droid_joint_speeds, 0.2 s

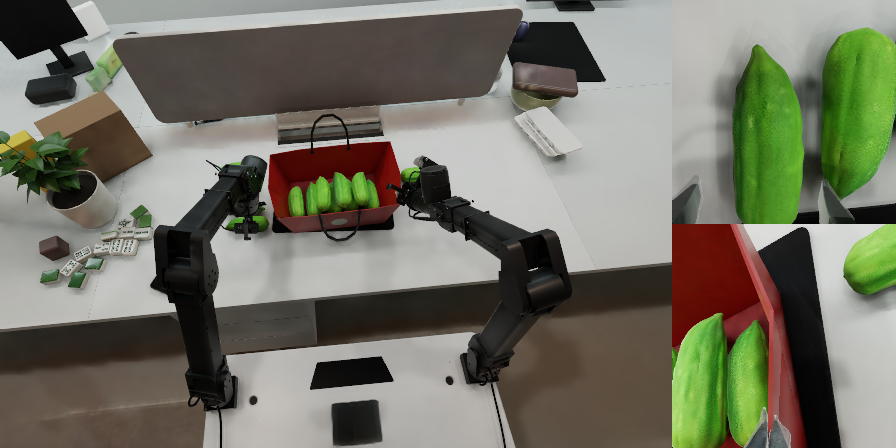R joints 12 99 60 -2 -8 37, 457 -186 110, 71 28 -65, -15 -84 -53, 3. L joints -14 119 97 -58 -17 -102, 438 247 75, 20 24 -95, 98 -3 20, 57. Camera -99 29 918, 50 -3 -86, -9 -100 -2

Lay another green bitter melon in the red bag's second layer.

[0.00, 0.00, 0.00, 0.00, 0.00, 0.00, 1.00, 0.02, 0.07, -0.06, 0.14, 0.01, 0.04, 0.34]
